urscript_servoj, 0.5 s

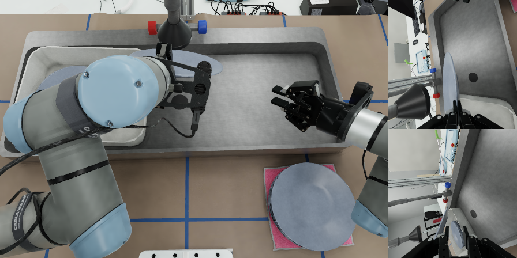R joints 35 -87 107 -11 85 129, 482 -231 260, 61 67 -42, -42 -17 -89, 32. L joints -29 -138 -113 -79 -77 30, 508 31 317, 59 -11 -80, -78 15 -60, 4. Camera 193 -13 801, 35 -2 -94, -2 -100 2
servoj([0.6081, -1.5258, 1.8740, -0.1869, 1.4889, 2.2506]) # right
rq_move(162) # right
servoj([-0.5085, -2.4116, -1.9678, -1.3842, -1.3481, 0.5199]) # left
rq_move(244) # left

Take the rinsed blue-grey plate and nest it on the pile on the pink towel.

servoj([0.6031, -1.4964, 1.8720, -0.2183, 1.4703, 2.2724]) # right
servoj([-0.5091, -2.4131, -1.9695, -1.3853, -1.3488, 0.5213]) # left
rq_move(255) # left
